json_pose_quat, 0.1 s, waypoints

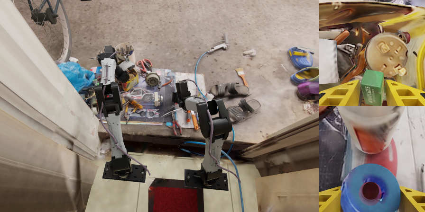R 467 -60 20, 65 3 -76, 6 -100 0, 50. L 537 293 73, 31 -22 -92, -66 -75 -5, 26. Camera -132 33 924, 50 3 -87, 9 -100 2
{"right": {"position": [0.467, -0.060, 0.020], "rotation": [0.008, -0.937, -0.027, -0.349], "gripper": 0.050}, "left": {"position": [0.537, 0.293, 0.073], "rotation": [0.047, 0.916, -0.350, 0.189], "gripper": 0.026}}

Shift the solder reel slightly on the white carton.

{"right": {"position": [0.464, -0.073, 0.022], "rotation": [0.005, -0.937, -0.022, -0.349], "gripper": 0.008}, "left": {"position": [0.537, 0.293, 0.083], "rotation": [0.059, 0.917, -0.350, 0.180], "gripper": 0.025}}
